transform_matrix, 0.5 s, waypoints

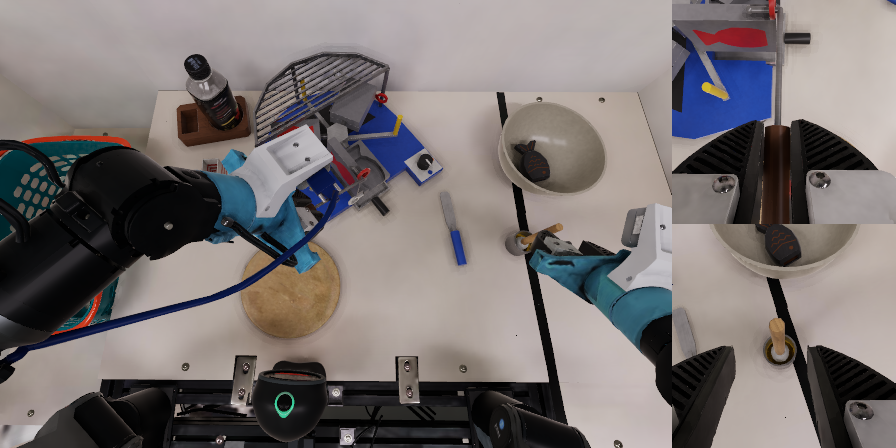R 252 -358 148, 63 -17 -76, -27 -96 0, 46. L 293 17 174, 30 -40 -87, -81 -59 0, 15. Camera 145 -25 588, 30 0 -95, 1 -100 0
right matrix: 0.730 -0.268 0.629 0.252 -0.205 -0.963 -0.173 -0.358 0.652 -0.002 -0.758 0.148; gripper: 0.046
left matrix: 0.512 -0.806 0.298 0.293 -0.699 -0.592 -0.400 0.017 0.499 -0.003 -0.867 0.174; gripper: 0.015

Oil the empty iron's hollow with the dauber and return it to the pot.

right matrix: 0.731 -0.288 0.619 0.252 -0.219 -0.958 -0.186 -0.363 0.646 0.000 -0.763 0.152; gripper: 0.047
left matrix: 0.512 -0.806 0.297 0.293 -0.700 -0.592 -0.399 0.017 0.497 -0.003 -0.868 0.174; gripper: 0.000
